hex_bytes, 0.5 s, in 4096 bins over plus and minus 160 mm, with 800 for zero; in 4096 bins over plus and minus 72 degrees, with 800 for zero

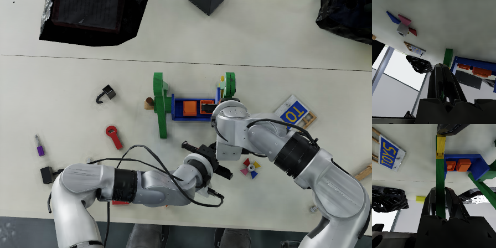R 85 712 213, 2 88 48, -100 1 1, 16. L 81 786 143, 54 59 60, -84 32 44, 0. Camera 834, 0 97 24, 100 0 0

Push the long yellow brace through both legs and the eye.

800800800800800800FFF7F980780B800800800FFF
